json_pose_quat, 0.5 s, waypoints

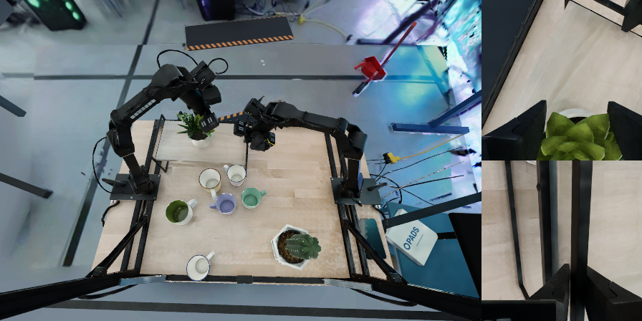R 182 1 172, 1 48 -88, 4 88 48, 7. L 214 143 293, 14 -32 -94, -91 -41 0, 46. Camera -253 20 932, 41 0 -91, 2 -100 0
{"right": {"position": [0.182, 0.001, 0.172], "rotation": [0.000, 0.019, 0.969, 0.247], "gripper": 0.007}, "left": {"position": [0.214, 0.143, 0.293], "rotation": [0.097, 0.826, -0.534, 0.150], "gripper": 0.046}}

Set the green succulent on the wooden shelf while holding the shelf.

{"right": {"rotation": [0.001, 0.018, 0.969, 0.247], "gripper": 0.000}, "left": {"position": [0.219, 0.142, 0.276], "rotation": [0.094, 0.828, -0.532, 0.150], "gripper": 0.000}}
